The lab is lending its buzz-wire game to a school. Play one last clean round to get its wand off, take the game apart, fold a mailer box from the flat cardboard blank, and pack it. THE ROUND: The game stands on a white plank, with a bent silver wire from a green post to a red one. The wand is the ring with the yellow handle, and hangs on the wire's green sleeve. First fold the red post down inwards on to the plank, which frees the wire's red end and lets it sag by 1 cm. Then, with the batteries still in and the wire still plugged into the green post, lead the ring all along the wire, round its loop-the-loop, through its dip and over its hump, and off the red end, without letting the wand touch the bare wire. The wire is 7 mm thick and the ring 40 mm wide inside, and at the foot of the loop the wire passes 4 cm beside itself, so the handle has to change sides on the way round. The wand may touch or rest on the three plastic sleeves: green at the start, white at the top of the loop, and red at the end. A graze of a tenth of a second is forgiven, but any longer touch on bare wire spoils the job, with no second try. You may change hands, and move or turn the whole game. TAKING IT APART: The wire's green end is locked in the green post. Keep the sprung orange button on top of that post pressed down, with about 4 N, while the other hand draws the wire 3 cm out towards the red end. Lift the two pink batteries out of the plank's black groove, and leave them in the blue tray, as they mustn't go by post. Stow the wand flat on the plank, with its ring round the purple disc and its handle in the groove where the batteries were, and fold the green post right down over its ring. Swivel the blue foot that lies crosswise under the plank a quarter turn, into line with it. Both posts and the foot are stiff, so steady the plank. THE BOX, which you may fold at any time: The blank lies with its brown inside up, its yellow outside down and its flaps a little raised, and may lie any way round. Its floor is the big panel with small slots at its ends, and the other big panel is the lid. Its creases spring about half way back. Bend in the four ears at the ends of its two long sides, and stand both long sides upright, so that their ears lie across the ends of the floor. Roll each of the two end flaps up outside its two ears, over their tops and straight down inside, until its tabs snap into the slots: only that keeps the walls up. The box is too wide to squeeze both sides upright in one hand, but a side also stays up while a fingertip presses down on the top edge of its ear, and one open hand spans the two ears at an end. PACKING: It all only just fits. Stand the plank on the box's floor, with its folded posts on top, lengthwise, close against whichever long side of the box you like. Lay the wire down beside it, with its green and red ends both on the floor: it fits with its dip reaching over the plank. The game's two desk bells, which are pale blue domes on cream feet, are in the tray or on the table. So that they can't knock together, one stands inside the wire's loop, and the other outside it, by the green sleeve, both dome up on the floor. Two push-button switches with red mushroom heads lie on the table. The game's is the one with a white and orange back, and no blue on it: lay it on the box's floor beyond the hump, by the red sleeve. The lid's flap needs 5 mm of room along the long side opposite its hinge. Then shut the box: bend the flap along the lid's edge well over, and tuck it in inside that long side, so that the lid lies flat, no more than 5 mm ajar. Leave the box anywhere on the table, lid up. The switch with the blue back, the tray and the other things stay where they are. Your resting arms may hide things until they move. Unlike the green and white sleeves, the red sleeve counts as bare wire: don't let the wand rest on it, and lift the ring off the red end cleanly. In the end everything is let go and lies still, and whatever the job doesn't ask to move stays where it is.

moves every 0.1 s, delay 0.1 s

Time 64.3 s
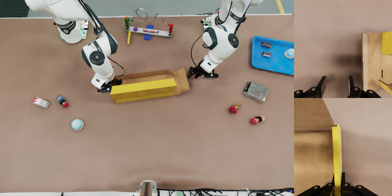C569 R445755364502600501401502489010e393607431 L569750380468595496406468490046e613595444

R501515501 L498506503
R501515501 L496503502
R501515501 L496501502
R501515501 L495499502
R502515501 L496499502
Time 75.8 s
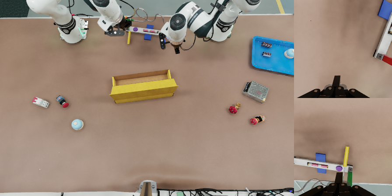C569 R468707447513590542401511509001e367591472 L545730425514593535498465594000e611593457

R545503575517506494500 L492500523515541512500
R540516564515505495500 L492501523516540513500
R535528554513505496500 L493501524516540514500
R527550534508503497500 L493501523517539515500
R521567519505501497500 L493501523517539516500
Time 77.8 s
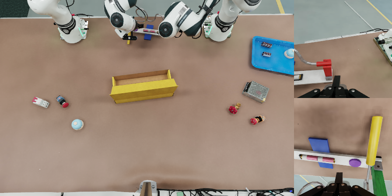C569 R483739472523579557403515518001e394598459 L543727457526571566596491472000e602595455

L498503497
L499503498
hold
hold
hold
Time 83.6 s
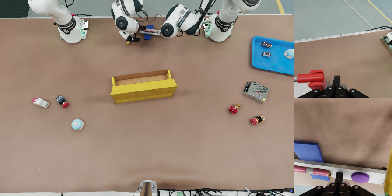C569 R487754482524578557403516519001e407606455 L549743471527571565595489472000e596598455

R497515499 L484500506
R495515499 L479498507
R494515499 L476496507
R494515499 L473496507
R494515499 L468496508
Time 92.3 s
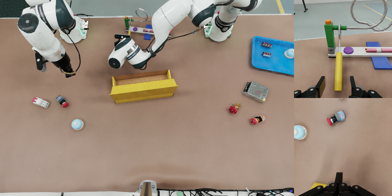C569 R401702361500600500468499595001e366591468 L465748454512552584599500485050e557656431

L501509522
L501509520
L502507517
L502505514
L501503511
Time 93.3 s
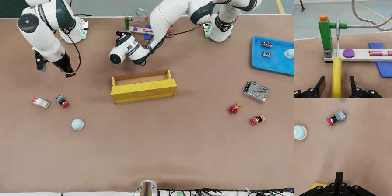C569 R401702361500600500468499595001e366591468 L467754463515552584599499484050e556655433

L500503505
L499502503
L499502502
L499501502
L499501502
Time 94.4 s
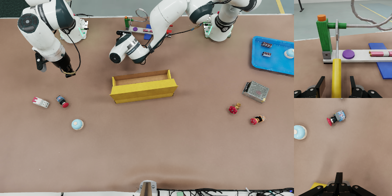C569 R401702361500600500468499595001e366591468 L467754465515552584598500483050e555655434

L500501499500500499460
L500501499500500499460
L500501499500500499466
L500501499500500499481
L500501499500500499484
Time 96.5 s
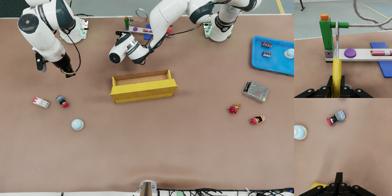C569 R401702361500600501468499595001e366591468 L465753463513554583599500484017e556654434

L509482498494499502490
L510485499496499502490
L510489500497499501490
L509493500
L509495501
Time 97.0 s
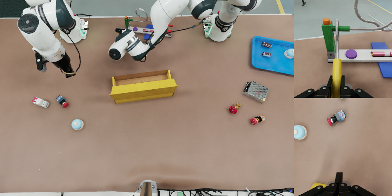C569 R401702361500600500468499595001e366591468 L465750462512558581599501485017e557648435

L508495501
L507494501
L507493502
L509495503
L509500504
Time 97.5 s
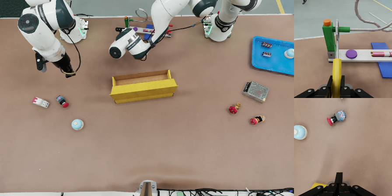C569 R401702361500600500468499595001e366591468 L465748462510560579599502486017e558646435

L507504503
L504505503
L500503501
L497501501
L495499501
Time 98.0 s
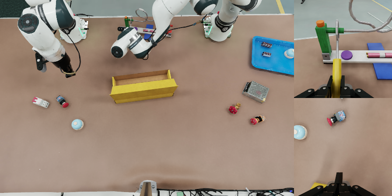C569 R401702361500600500468499595001e366591468 L468749462511560580599501485017e558643435

L495499501
L495500501
L496500500
L496500500
L496500500
L497501500
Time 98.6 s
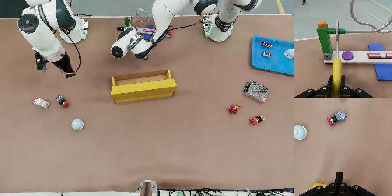C569 R401702361500600500468499595001e366591468 L468749462510559580599502486017e558643435

L498501501
L499502501
hold
hold
hold
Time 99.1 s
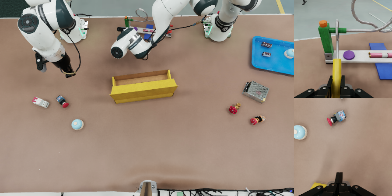C569 R401702361500600500468499595001e366591468 L467749462510559580599502486017e558644435

hold
L501498500
L502498500
L502498500
L502499500
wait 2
L502499499
L503498498499500500490
L505498498
L506498497
L509498497
L511498497
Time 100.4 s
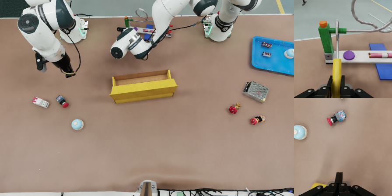C569 R401702361500600500468499595001e366591468 L467749462510559580599502486017e558644435

L515498497498500500490
L518498497498500499490
L520498498
L520498497498499498490
L520499497498499498490
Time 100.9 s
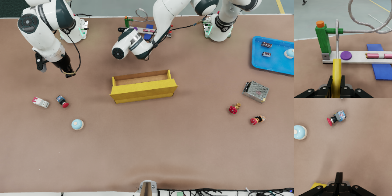C569 R401702361500600500468499595001e366591468 L470749462511558581599500486017e559643434

L520499496498498497490
L520500496497498497490
L520500496497497496490
L520500496497497496490
L520499497497497496490
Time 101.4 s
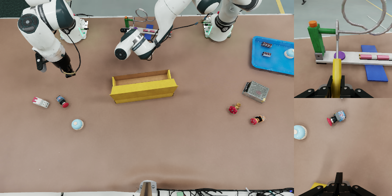C569 R401702361500600501468499595001e366591468 L475749461512558581599497487017e561640434

L520499497497496496490
L520499497497496495490
L520499496497495495490
L520499496497495495490
L520499497498495495490
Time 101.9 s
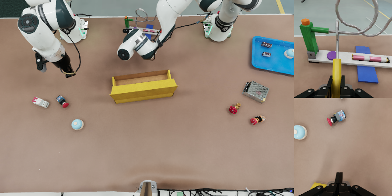C569 R401702361500600501468499595001e366591468 L480749460514557581599491489017e562637434

L520499497498495494490
L520498498498495494490
L520498498498494494490
L520496499498494493490
L521496499497494493490
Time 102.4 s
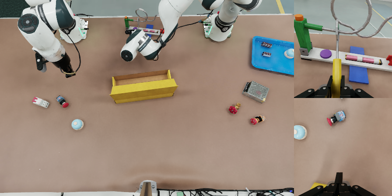C569 R401702361500600501468499595001e366591468 L485749459515556581598484493017e564634434

L521495499497494493490
L521495499497494493490
L520495499498494493490
L520495499498494493490
L520495499498494492490
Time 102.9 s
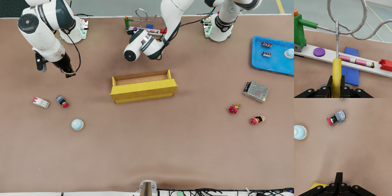C569 R401702361500600501468499595001e366591468 L490748459516556581597477497017e565631434

L520494499498494492490
L520493500498493492490
L520491500498493492490
L520491501498493492490
L520491501498494492490
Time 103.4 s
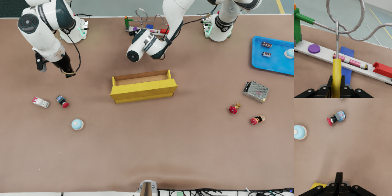C569 R401702361500600501468499595001e366591468 L496748459517556581594467503017e567628435

L520490501498494491490
L520491501498493491490
L519491501498493491490
L519491501498493492490
L518490501498493492490
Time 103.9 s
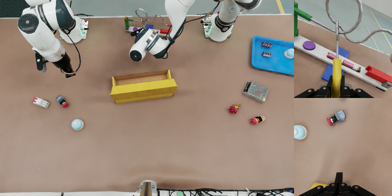C569 R401702361500600501468499595001e366591468 L500746459518555582591459508017e569626435

L518489502498493491490
L518489502498493491490
L518489502498493491490e513483504
L517489502498493491490
L517489502498493491490
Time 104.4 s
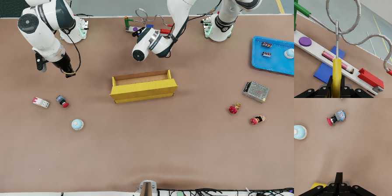C569 R401702361500600501468499595001e366591468 L504744459518554582585449515017e571623436

L517488503498493492490
L517488503498493492490
L517488503498493491490
L517487503498493491490
L516487503498493491490
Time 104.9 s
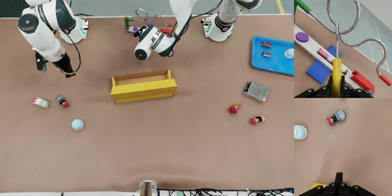C569 R401702361500600501468499595001e366591468 L508742460519553583578441521017e573620437

L516487502498493491490
L516487502498493492490
L515487502498493492490
L515487503498492491490
L515487504498492491490
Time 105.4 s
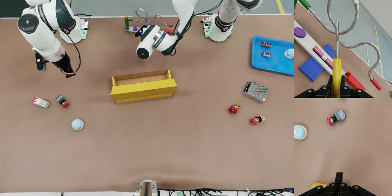C569 R401702361500600501468499595001e366591468 L511739460519552583570433526017e575617438

L515487504498492491490
L515487504498493491490
L514487504498493492490
L513487503497493493490
L511489503497494494490
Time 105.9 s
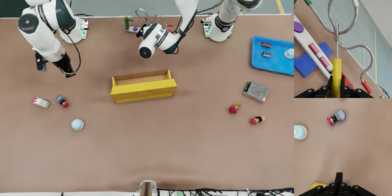C569 R401702361500600501468499595001e366591468 L514735461519551584561427531017e577615439

L510490502497495495490
L508494501498496497490
L506498501498498498490
L505499501
L505499501
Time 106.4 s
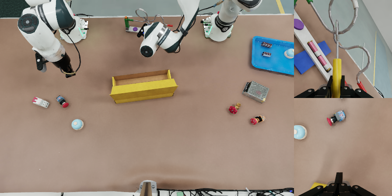C569 R401702361500600501468499595001e366591468 L515734461519552584557425533017e579613440

L505499501
L505499501
L505499501
L504499501
L503498501
L501498501
hold
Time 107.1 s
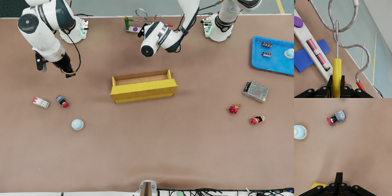C569 R401702361500600501468499595001e366591468 L517734461519552583556425534017e579612440

hold
L498502499
L498503499
L498503499
L499502500
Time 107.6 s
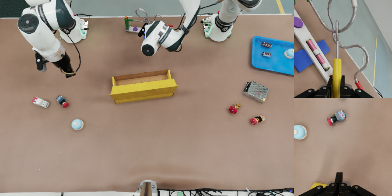C569 R401702361500600501468499595001e366591468 L517734461519553583556425535017e580612441

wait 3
L500498502500499499490
L501496503500498498490
L502494504500497497490
L504492504500497496490
L506489504500496495490
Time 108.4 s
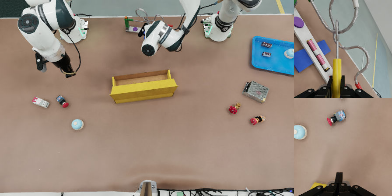C569 R401702361500600501468499595001e366591468 L517733462518552583553424536017e580611441

L507487504500496494490
L508485505500495493490
L509483505499495492490
L510482505499495491490
L510481505499495491490
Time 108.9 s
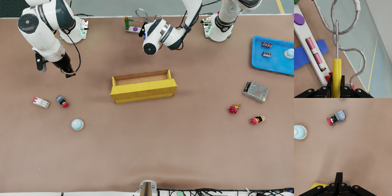C569 R401702361500600501468499595001e366591468 L518731463517552584544420541017e582609442

L510481505500495491490
L510481505500494491490
L510481505500494490490
L510480506499494490490
L509479506499495490490
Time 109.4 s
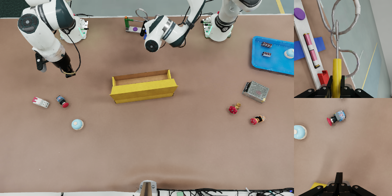C569 R401702361500600501468499595001e366591468 L520726465516552584531416545017e585606445

L508479507499495490490
L508479507499494490490
L507479507499494490490
L507479507499494490490
L507479507499494490490
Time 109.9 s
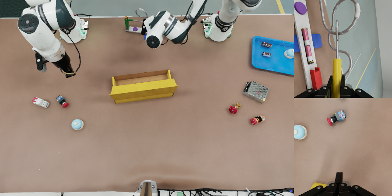C569 R401702361500600501468499595001e366591468 L521721467516552584517415550017e588603447

L507479507499494490490
L506479507499494490490
L506479508499494490490
L505479508499494490490
L504479508498494489490
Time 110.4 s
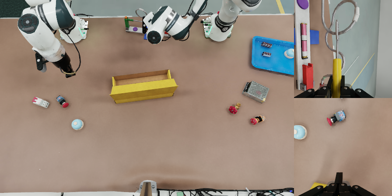C569 R401702361500600501468499595001e366591468 L522716469515552584502415553017e592601450

L504479508498494489490
L503479508498494489490
L502479508498493490490
L502480508498493490490
L502480508498493490490
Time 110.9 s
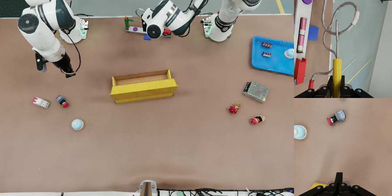C569 R401702361500600501468499595001e366591468 L521711472515554583486418556017e595598453

L501481508498493490490
L499481508498493490490
L498482508497493490490
L497482508497493490490
L496482509497493490490
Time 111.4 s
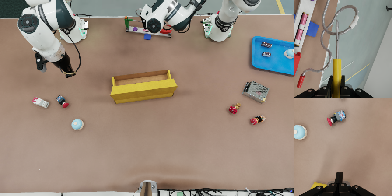C569 R401702361500600501468499595001e366591468 L520706475514555582470423557017e598597455

L496483508497493490490
L495484508497493490490
L494484508497493491490
L493484509497493491490
L492484509496493491490
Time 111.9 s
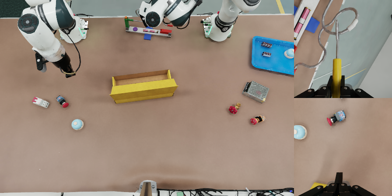C569 R401702361500600501468499595001e366591468 L518702478513556582455430556017e600595457

L491485509496492491490
L489485509496492491490
L489486508496492491490
L488486508497492491490
L487486508497492491490
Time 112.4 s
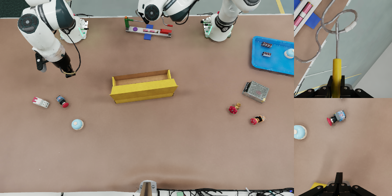C569 R401702361500600501468499595001e366591468 L515698482512558581441439553017e602595459

L486486508497493491490
L486487508496493491490
L485487508496493491490
L485488508496493491490
L484489508496493492490
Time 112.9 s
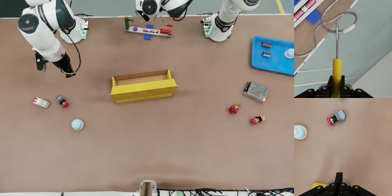C569 R401702361500600501468499595001e366591468 L512695486511560580429449548017e603594460

L483491508497493492490
L482493508497492491490
L481493508497492491490
L480493508498492491490
L479492507499492491490
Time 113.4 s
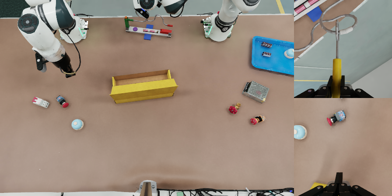C569 R401702361500600501468499595001e366591468 L508693489510561578419459542017e603594461

L479493507499492491490
L482495504499495494490
L482497504500496494490
L482497503500496495490
L481498503500496494490
